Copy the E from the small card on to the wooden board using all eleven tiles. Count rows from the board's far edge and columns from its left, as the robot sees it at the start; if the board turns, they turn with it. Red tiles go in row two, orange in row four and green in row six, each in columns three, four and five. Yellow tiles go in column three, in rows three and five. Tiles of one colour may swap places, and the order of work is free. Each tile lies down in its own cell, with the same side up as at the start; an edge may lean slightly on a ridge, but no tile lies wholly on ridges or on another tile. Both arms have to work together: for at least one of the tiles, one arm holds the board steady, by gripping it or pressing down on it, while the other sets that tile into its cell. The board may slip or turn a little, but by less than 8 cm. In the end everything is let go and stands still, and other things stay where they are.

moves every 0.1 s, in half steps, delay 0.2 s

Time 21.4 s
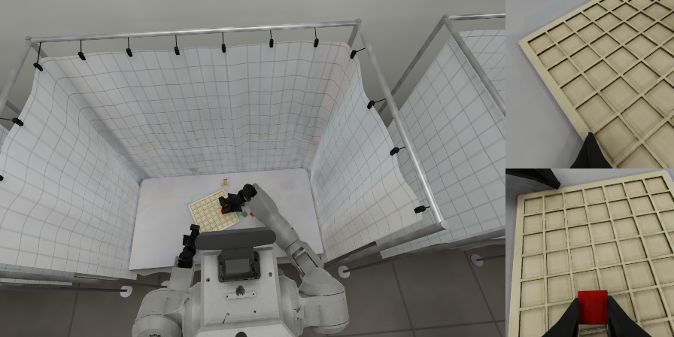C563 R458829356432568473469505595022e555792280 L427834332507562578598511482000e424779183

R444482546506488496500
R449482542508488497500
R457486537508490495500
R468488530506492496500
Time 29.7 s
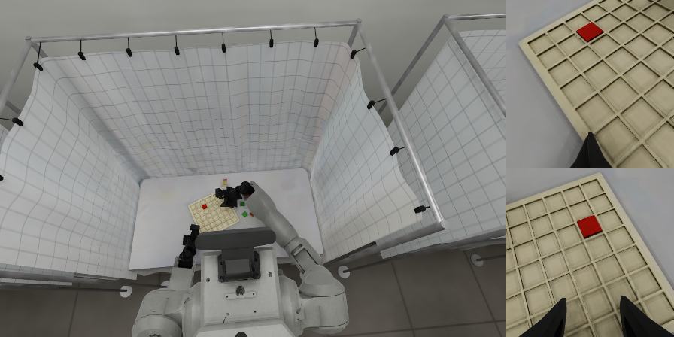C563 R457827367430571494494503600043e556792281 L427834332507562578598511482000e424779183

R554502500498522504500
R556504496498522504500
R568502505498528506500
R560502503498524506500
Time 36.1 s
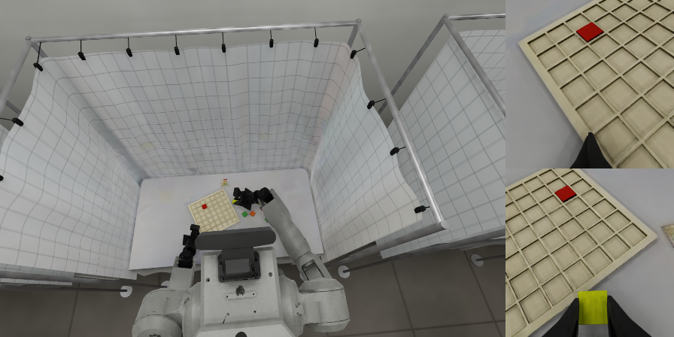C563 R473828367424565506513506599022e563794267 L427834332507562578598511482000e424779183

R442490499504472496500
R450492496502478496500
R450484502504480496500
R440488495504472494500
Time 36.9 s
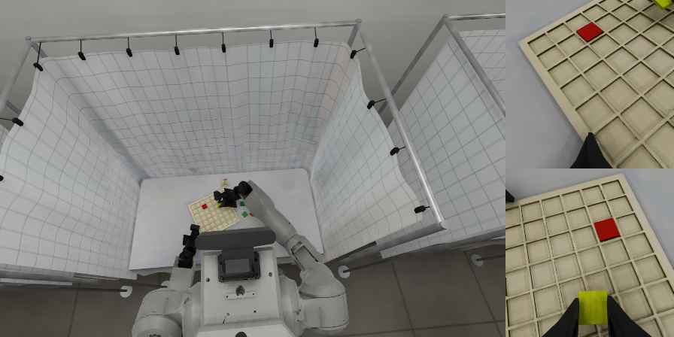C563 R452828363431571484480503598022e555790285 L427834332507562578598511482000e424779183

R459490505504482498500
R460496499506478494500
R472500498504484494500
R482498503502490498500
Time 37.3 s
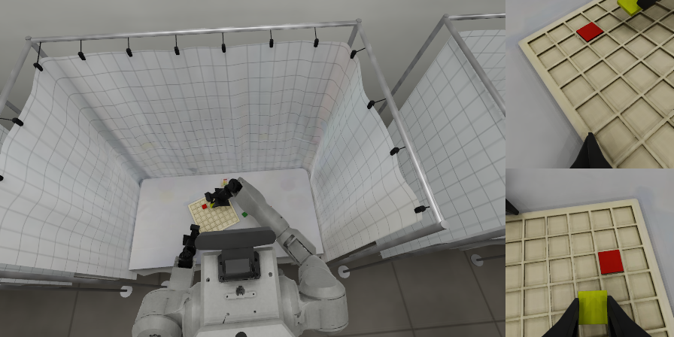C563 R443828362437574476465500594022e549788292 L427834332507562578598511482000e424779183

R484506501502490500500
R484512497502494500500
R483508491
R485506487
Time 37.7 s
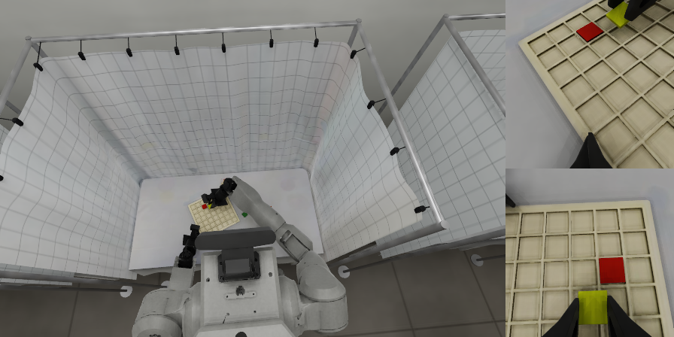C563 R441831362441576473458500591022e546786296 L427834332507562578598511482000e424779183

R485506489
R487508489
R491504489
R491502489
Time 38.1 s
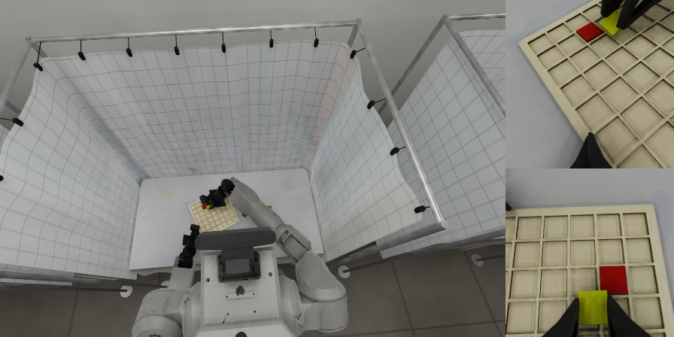C563 R439832361441576473458500591022e544786296 L427834332507562578598511482000e424779183

R489504491
R491502491
R493500491
R494498496
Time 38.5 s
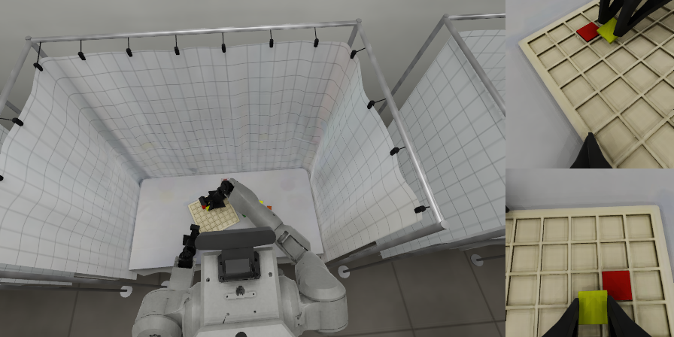C563 R437833360442576473458500591022e543786296 L427834332507562578598511482000e424779183

R496498498
R496498498
R498498498
R498498498
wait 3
R502504494
R505508490
R505508488
R503506486
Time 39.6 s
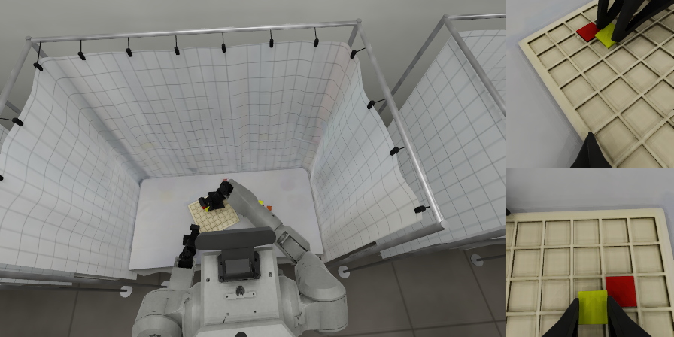C563 R437834358441576473457500590022e543787295 L427834332507562578598511482000e424779183

R497504490
R491502491
R492502493
R492502493
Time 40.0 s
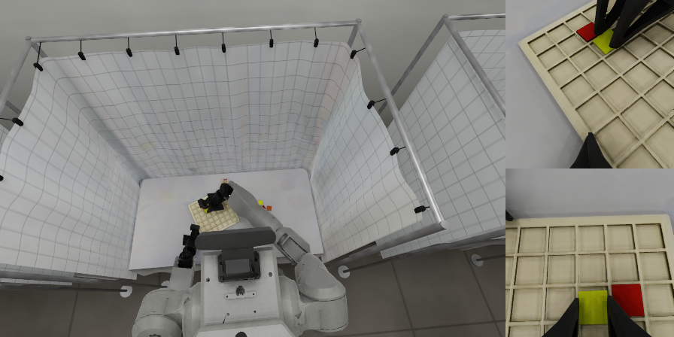C563 R436834357440576473457499590022e543787293 L427834332507562578598511482000e424779183

R491502493
R492500495
R498500500
hold
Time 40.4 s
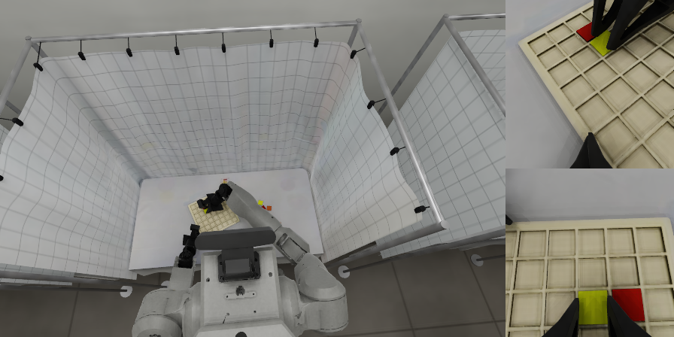C563 R435834356441576473457499590022e543787293 L427834332507562578598511482000e424779183

hold
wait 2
R502500500500498498514
R502500500500498498510
R502490500500500500506
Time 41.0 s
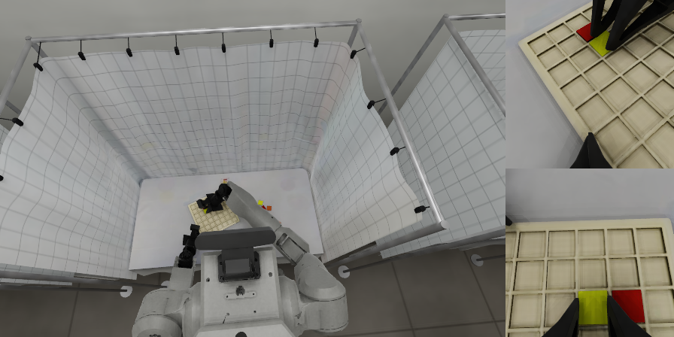C563 R435834356441576473457499590024e542787293 L427834332507562578598511482000e424779183

R502480502
R514474497498506500500
R526466496498512502500
R553476492498518504512
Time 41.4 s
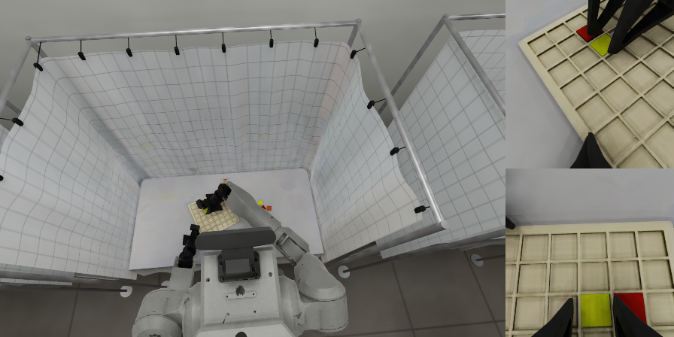C563 R434832356441576473458500591032e543787293 L427834332507562578598511482000e424779183

R579496488496524502512
R579508486496524500508
R576510482496522502500
R572502484498522504500
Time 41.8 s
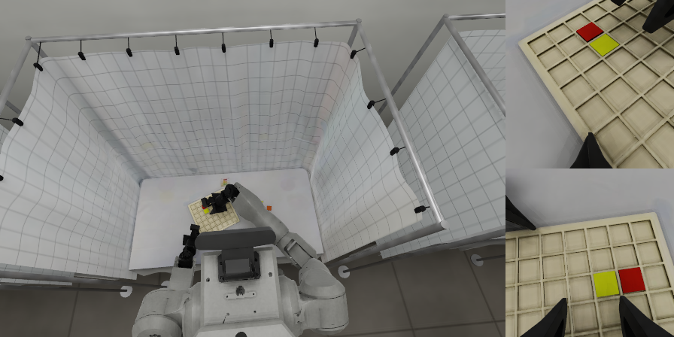C563 R443827355436574479470501595042e551790286 L427834332507562578598511482000e424779183

R576500484498522504500
R576504480498522504500
R578506480498524504500
R582506480496524502500
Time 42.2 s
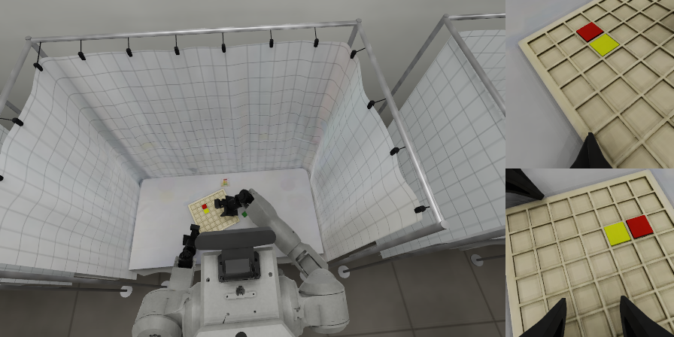C563 R457827353432572489485502599043e562793274 L427834332507562578598511482000e424779183

R549506484496512500500
R545502484498512502500
R561496491500520504500
R576498484500524506500
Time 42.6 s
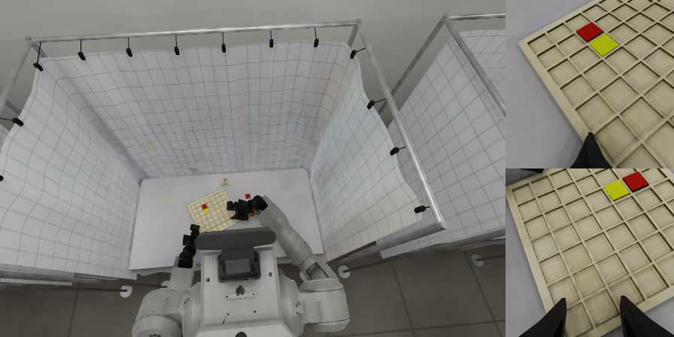C563 R471829350431572496499504600043e571793262 L427834332507562578598511482000e424779183

R548510478498512502500
R548510482498514500500
R559496491500520504500
R573494486500524506500
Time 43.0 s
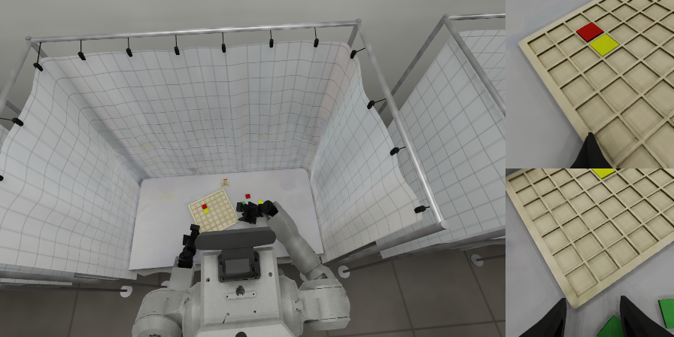C563 R482829348429570505512505599043e576793251 L427834332507562578598511482000e424779183

R572506474498522504500
R572506474498522504500
R574504478498522504500
R574500480500522504500
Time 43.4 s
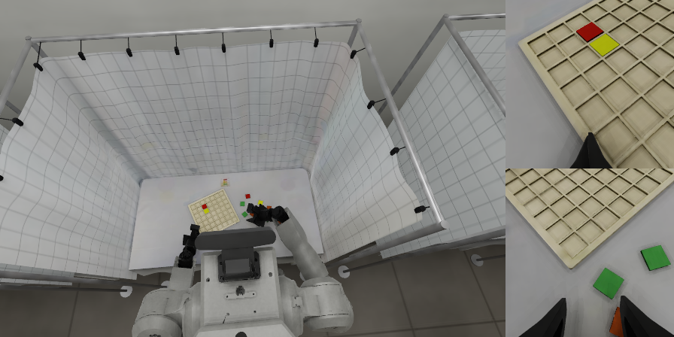C563 R495828347428567517528506596043e579791239 L427834332507562578598511482000e424779183

R572500480500524504500
R570502479500524504500
R570504479500524506500
R562506479500522506500
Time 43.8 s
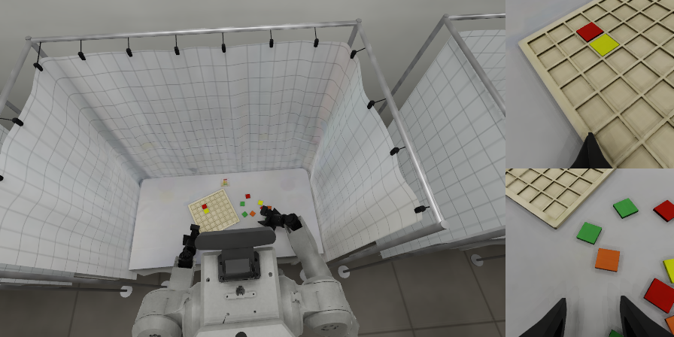C563 R511828344431566529544507590043e581788226 L427834332507562578598511482000e424779183

R552506482500520504500
R533502487500512504500
R527502492502512504500
R529504494502512502500
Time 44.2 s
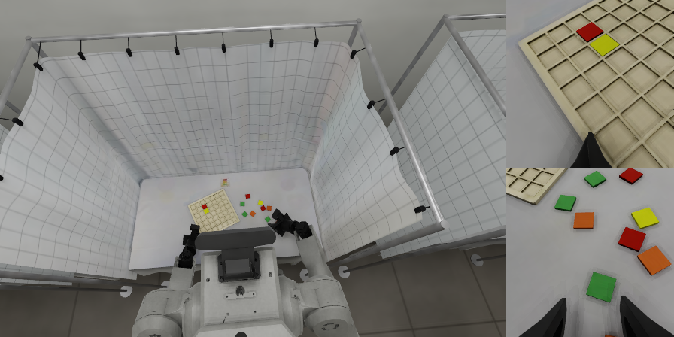C563 R523830341434564539556509582043e580786214 L427834332507562578598511482000e424779183

R526504496502512502500
R519504493500510502500
R516502497502508502500
R514500499502506502500
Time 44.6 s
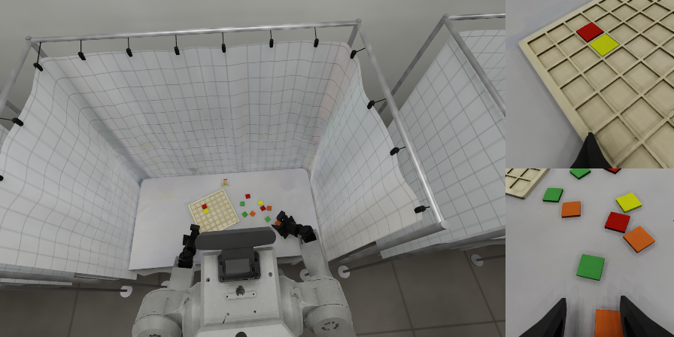C563 R528831340436563544563510577043e578784210 L427834332507562578598511482000e424779183

R514502497502506502500
R514502499502508502500
R514504497502508502500
R508502499
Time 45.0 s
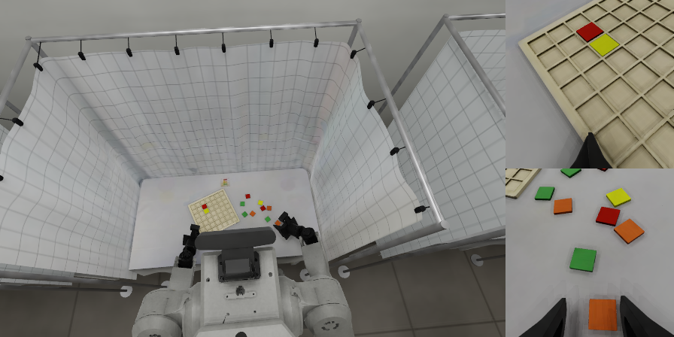C563 R531831340437562548566510574043e576784207 L427834332507562578598511482000e424779183

R504500498
R504496502
R504496502
R504496502
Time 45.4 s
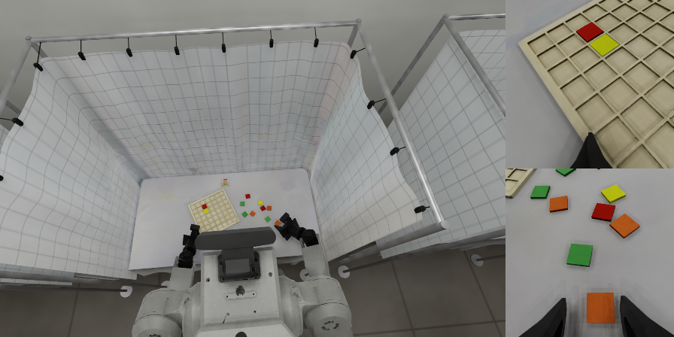C563 R532832340438561549568510573043e574784206 L427834332507562578598511482000e424779183

R502496502
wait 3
R498506504500500498495
R495512508500500500495
R495512510
R497514510
R495512508
R496510504
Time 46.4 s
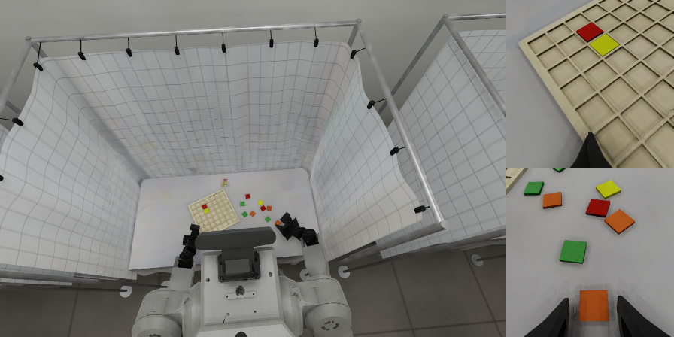C563 R533834340439561550569510572039e574784206 L427834332507562578598511482000e424779183

R496508504
R496506504
R496504504500498500477
R496504502500498498477
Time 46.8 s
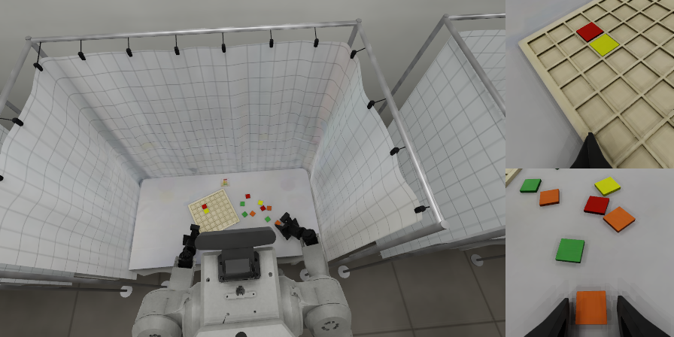C563 R533835341438561550568510572039e574785207 L427834332507562578598511482000e424779183

R496504500498500498489
R498504500498500500494
R498504500500500500494
R498502500500500500494
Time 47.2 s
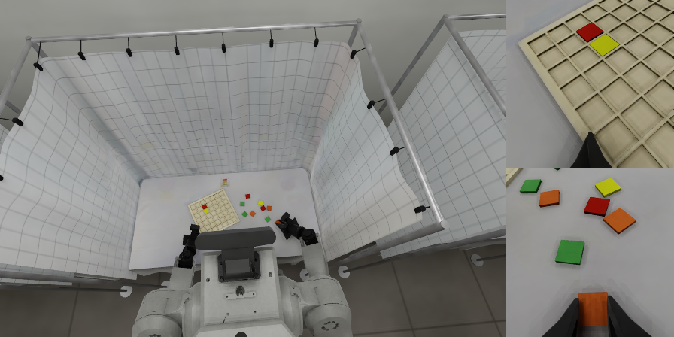C563 R533835341438561550568510573022e574785207 L427834332507562578598511482000e424779183

R498502500500500500504
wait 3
R500486500
R500470500
R488454501500494500500
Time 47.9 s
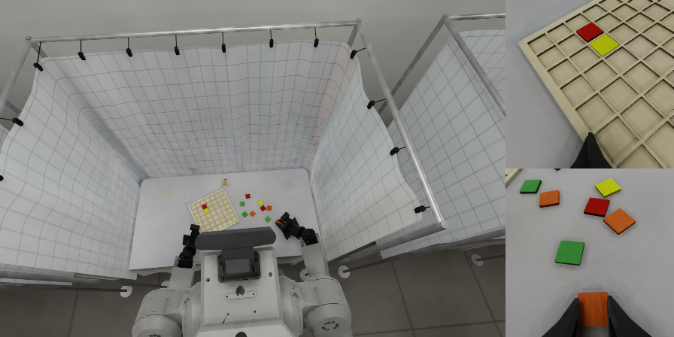C563 R532835341438561550568510573022e574785207 L427834332507562578598511482000e424779183

R473444506502486500500
R451458508502478498500
R438468517504472498500
R448476518506476500500
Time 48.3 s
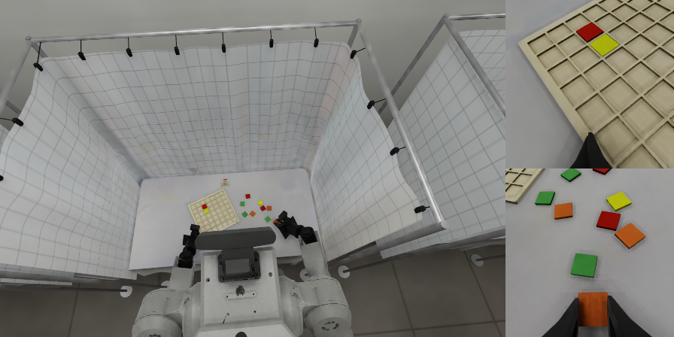C563 R528830341436562546565511576022e575785209 L427834332507562578598511482000e424779183

R450482520506478498500
R442492518504476496500
R437494513502476498500
R438486521502476500500
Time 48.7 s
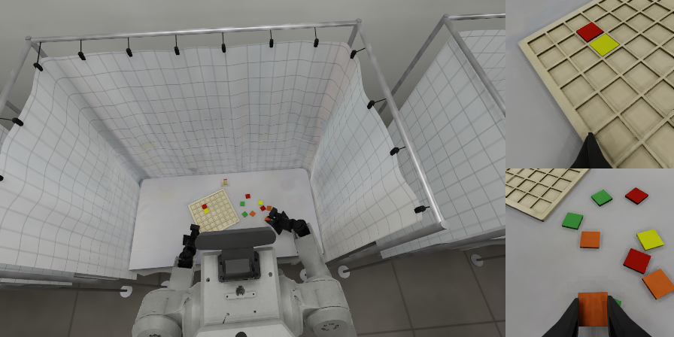C563 R516827343430562536551508586022e579787218 L427834332507562578598511482000e424779183

R438488521502476498500
R444490522504478496500
R440488521504476498500
R436490519502474498500
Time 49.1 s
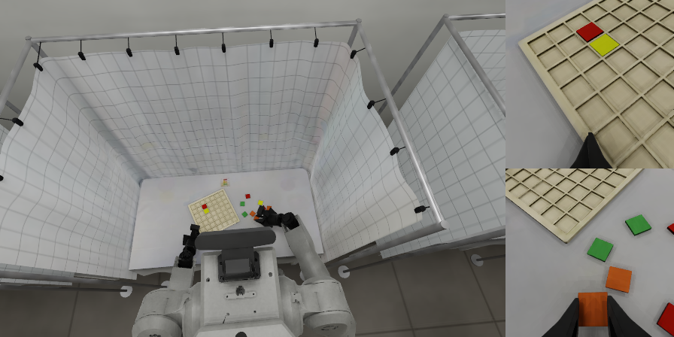C563 R502827345426563523535507593022e579790231 L427834332507562578598511482000e424779183

R440490521504476498500
R440486523506478498500
R434488521504476496500
R436488519502476496500
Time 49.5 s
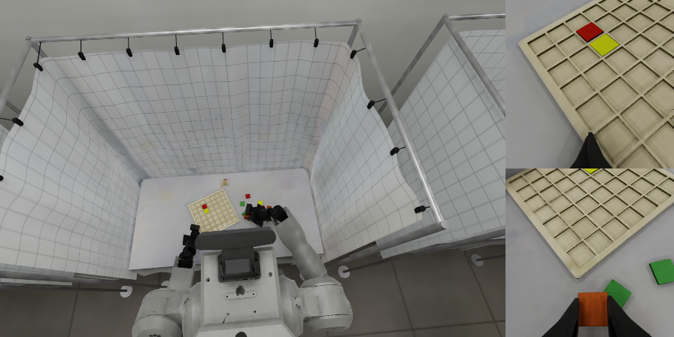C563 R489827347425565511519506598022e577792244 L427834332507562578598511482000e424779183

R436484523504476498500
R432486523504474498500
R436488521504476498500
R432486521504476498500
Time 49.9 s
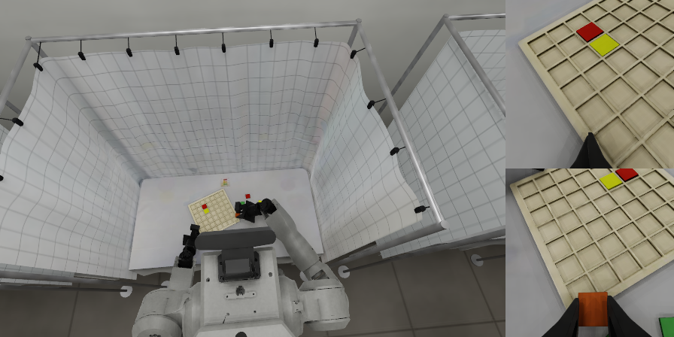C563 R477828349427568498502504600022e573793258 L427834332507562578598511482000e424779183

R430488521504476496500
R434488519504476496500
R430484521506476498500
R430488521506474496500
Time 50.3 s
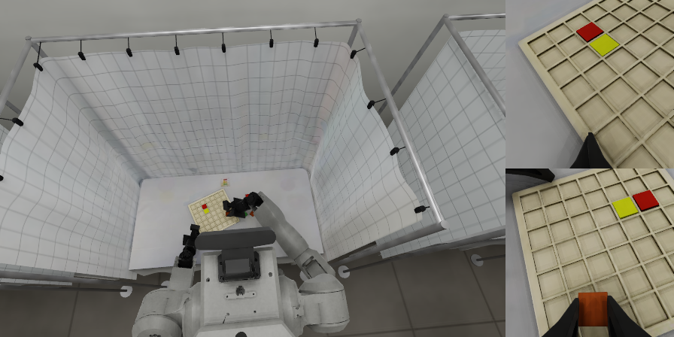C563 R463828351431571487485503599022e566793271 L427834332507562578598511482000e424779183

R438490517504476496500
R440490517504476496500
R449496516506476496500
R463496513504482498500
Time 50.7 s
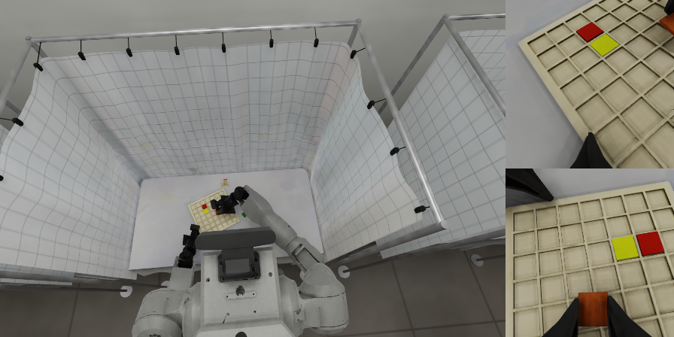C563 R450828353437574478468502595022e557791284 L427834332507562578598511482000e424779183

R473498510502488500500
R480508504502490500500
R482514495500492500500
R487508491
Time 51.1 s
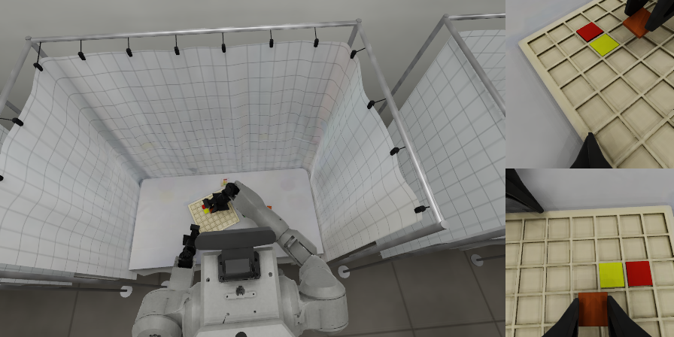C563 R443829355441576473458500591022e550788291 L427834332507562578598511482000e424779183

R489504493
R489502493
R487504489
R489504489
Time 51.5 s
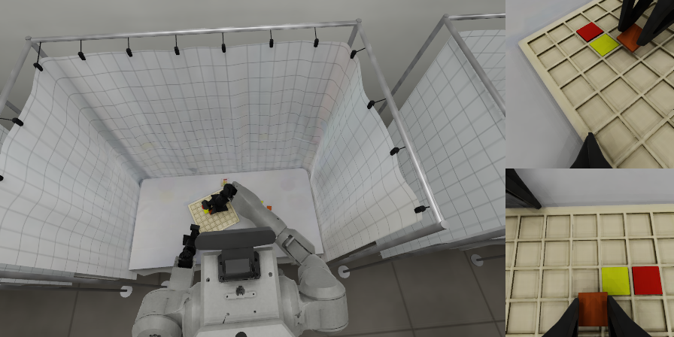C563 R442832354442577471456501590022e548788292 L427834332507562578598511482000e424779183

R489504489
R493502491
R496500494
R496496496
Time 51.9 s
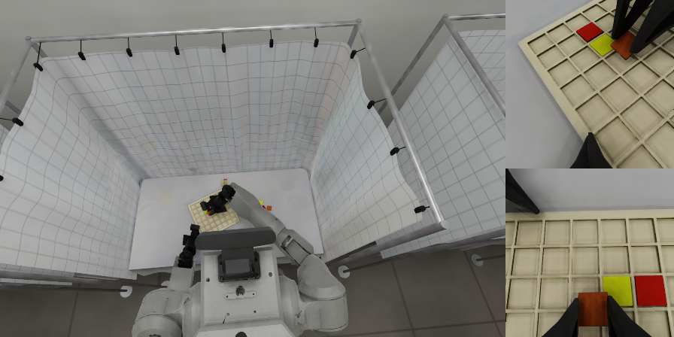C563 R440833353443577471456500590022e547788291 L427834332507562578598511482000e424779183

R498496498
hold
hold
hold
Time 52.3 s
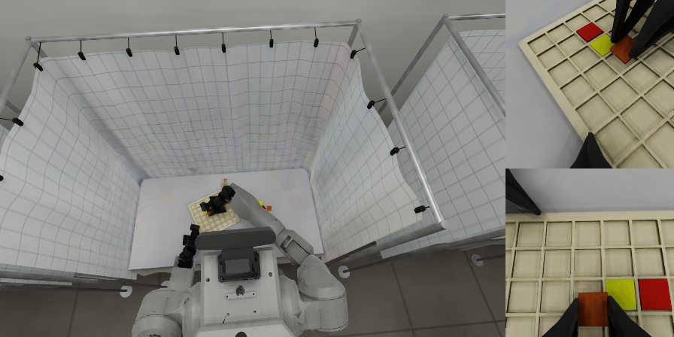C563 R440834352442576471455500589022e547788291 L427834332507562578598511482000e424779183

hold
R502502494
R505506492
R505506490
R503504490
R497502492
R491502493
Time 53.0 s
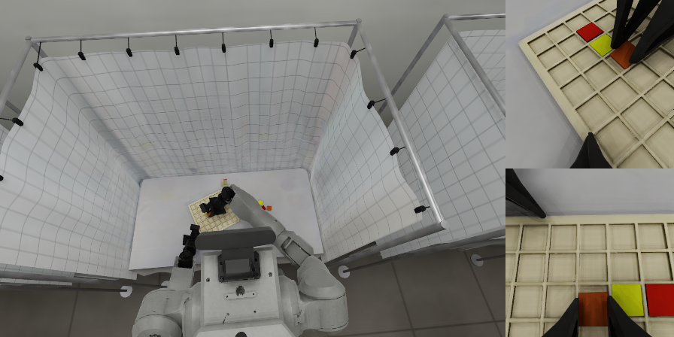C563 R439834351442576471455500589022e547789290 L427834332507562578598511482000e424779183

R492502495
R494502496
R492500495
R494500496
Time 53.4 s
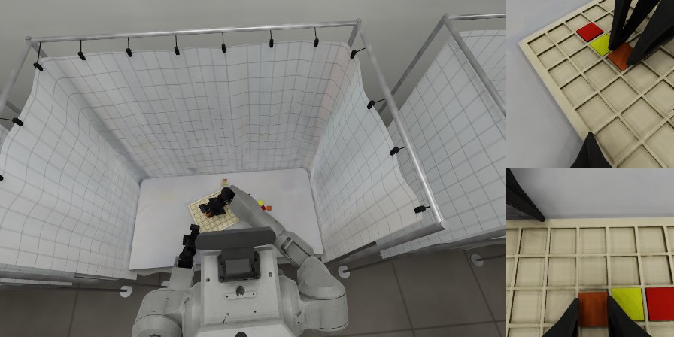C563 R438834350441576471456499590022e547789289 L427834332507562578598511482000e424779183

hold
hold
hold
R500500500500500500514
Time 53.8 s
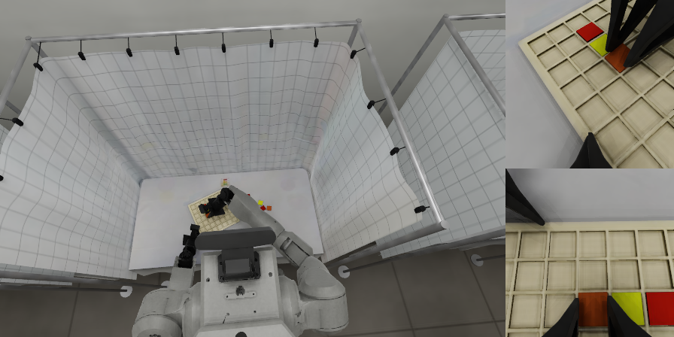C563 R438834350442576471456499590022e546789289 L427834332507562578598511482000e424779183

R500498500500500500510
R500488500500500500506
R500480502
R510472503500506500500
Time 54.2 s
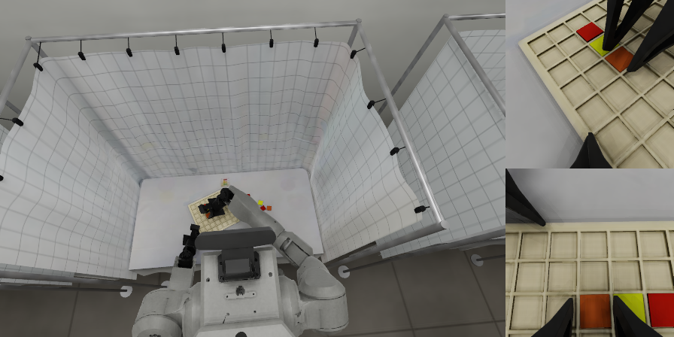C563 R438834350442576471456500590032e547789289 L427834332507562578598511482000e424779183

R522466506500512502500
R546476506498524504512
R573492510494534504512
R586508505494536502507
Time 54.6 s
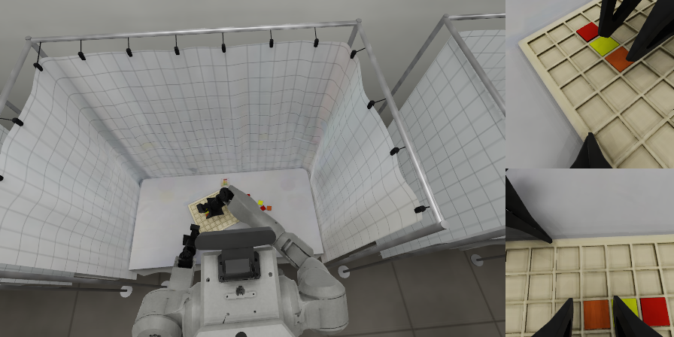C563 R437827349439575474460499592034e548790287 L427834332507562578598511482000e424779183

R586514499494534504500
R555510494496522504500
R552506496496522504500
R564500505498530504500
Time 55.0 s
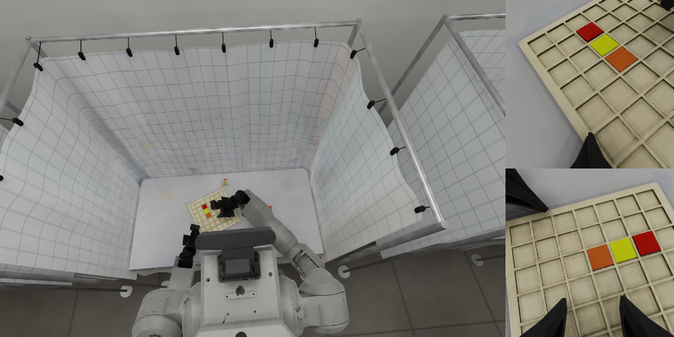C563 R453828351432573487483502599043e558793275 L427834332507562578598511482000e424779183

R550496502498522504500
R553508492496520504500
R564506501496528506500
R554504504498524504500
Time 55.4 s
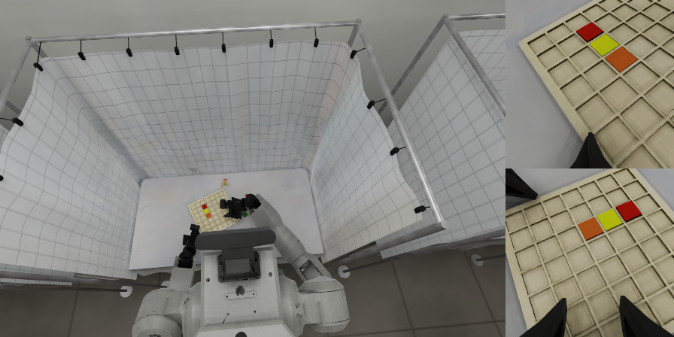C563 R462827352429570497499504600043e564794265 L427834332507562578598511482000e424779183

R551508492496522502500
R562502499498528506500
R552500502500522504500
R551508494498522504500
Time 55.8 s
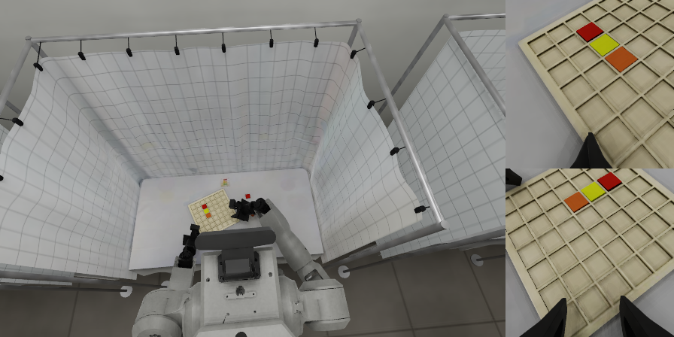C563 R473828353427568509517506598043e567795255 L427834332507562578598511482000e424779183

R556502498498528506500
R548500502500524506500
R539508493498520504500
R538504497500520506500
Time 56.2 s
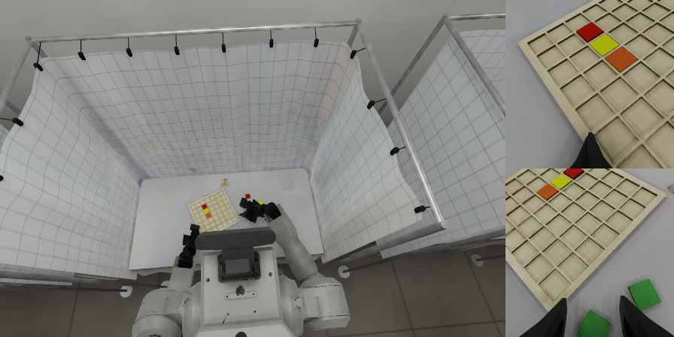C563 R485828354428566522534507594043e568795243 L427834332507562578598511482000e424779183

R544502503500522504500
R528504498500514502500
R520504500500512504500
R520504502500514504500
